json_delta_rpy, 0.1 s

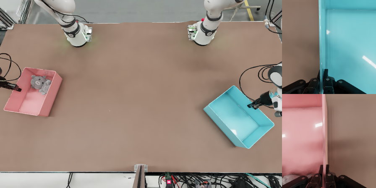R 482 -856 73, 1 9 -100, -15 -98 -9, 4. L 602 717 76, 3 -5 -100, 58 -82 6, 3. Camera 826 24 936, -34 -2 -94, 0 100 -2

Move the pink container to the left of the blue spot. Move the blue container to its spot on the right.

{"right": {"grip": 0.00}, "left": {"grip": 0.00}}
